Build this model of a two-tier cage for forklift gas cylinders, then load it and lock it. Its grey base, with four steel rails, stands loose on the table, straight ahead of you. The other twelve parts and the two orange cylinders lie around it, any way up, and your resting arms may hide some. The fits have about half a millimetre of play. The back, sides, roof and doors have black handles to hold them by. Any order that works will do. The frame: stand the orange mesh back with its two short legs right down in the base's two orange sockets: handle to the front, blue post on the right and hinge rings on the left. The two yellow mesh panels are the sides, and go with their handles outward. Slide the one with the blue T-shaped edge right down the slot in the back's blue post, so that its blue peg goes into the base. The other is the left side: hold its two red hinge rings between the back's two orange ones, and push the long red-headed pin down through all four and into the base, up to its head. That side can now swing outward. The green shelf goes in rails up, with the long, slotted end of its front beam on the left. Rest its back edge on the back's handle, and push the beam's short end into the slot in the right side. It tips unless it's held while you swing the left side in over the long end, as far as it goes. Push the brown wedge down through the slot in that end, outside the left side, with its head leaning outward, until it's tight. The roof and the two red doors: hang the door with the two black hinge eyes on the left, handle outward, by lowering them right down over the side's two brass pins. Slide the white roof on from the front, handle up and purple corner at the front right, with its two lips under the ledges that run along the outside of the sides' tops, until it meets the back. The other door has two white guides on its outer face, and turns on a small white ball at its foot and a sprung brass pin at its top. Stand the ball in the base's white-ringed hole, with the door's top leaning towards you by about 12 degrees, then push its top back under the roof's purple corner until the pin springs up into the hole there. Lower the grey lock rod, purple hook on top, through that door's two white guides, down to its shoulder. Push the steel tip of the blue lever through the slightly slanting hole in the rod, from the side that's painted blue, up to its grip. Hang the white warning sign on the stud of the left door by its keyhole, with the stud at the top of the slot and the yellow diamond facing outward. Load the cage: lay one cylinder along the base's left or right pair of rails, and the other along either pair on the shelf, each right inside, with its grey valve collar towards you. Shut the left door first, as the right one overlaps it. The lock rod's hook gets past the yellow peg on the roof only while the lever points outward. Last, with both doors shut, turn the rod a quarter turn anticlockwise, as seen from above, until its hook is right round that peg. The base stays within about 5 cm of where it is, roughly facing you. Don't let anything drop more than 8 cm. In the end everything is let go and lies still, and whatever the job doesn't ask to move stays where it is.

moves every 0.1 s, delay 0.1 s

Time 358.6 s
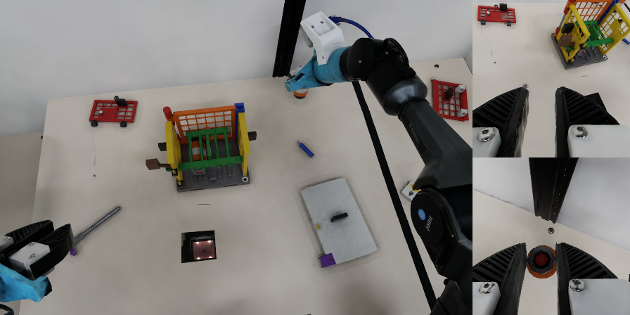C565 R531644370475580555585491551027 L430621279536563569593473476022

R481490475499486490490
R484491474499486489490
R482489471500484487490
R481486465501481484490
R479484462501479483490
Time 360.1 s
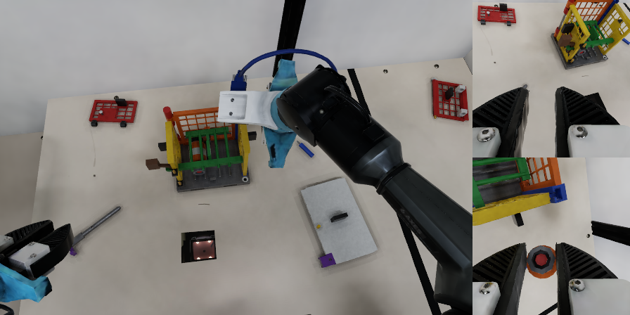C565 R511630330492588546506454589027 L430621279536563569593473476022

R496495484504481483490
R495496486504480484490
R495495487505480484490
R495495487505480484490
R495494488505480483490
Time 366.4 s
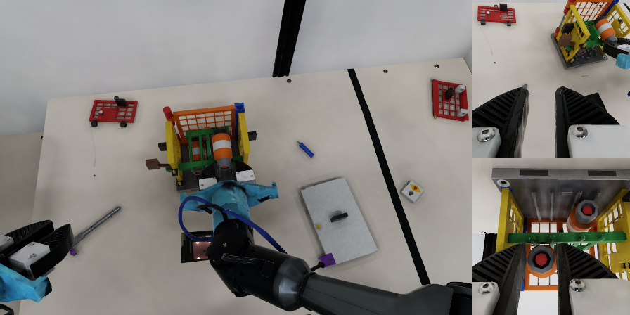C565 R491648315491561579401502487031 L430621279536563569593473476022

R500504498
R499504498
R500502499
R500502495
R500502491
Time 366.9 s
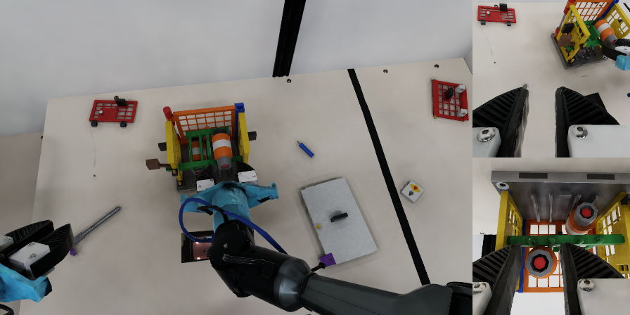C565 R491649315491561579401502486036 L430621279536563569593473476022

R501501490
R501499492
R502498493
R503497493
R504496492
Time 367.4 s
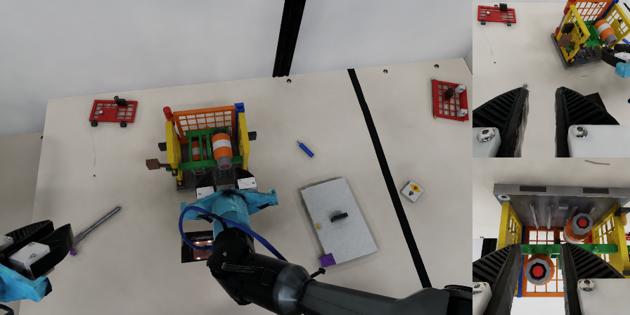C565 R491651311490562578401503485036 L430621279536563569593473476022

R504495493
R503494496502501501471
R503494499502502501471
R502493500502501501481
R501493501
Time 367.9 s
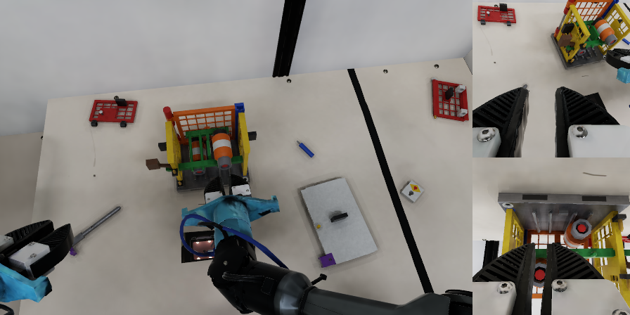C565 R492652309491562578401503486006 L430621279536563569593473476022

R501493501
R501494501
R501496501
R501498500500501500508
hold
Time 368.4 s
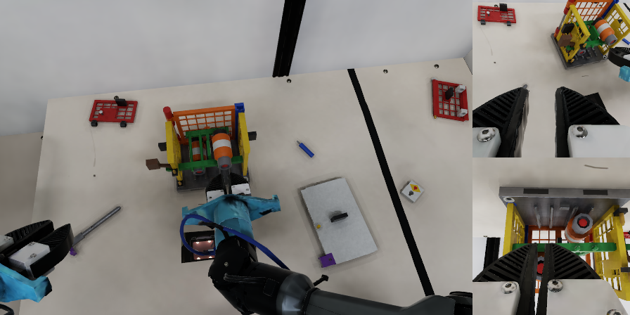C565 R492650310491561579401503486006 L430621279536563569593473476022

hold
hold
hold
R499500502
R499500504
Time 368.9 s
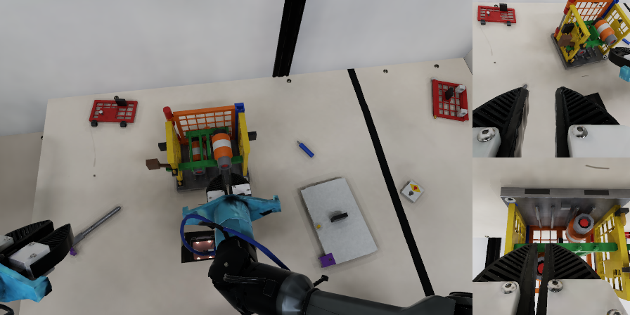C565 R492651309491561579401503487006 L430621279536563569593473476022

R499500507
R498500509
R498501512
R497502512
R496504510
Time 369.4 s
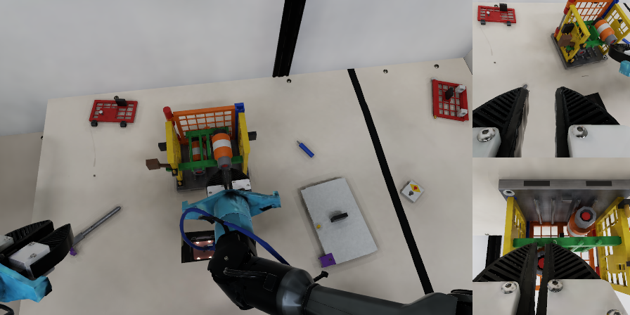C565 R492649312491560579401502488006 L430621279536563569593473476022

R496505509
R496505510
R497505508
R497505507
R497504506
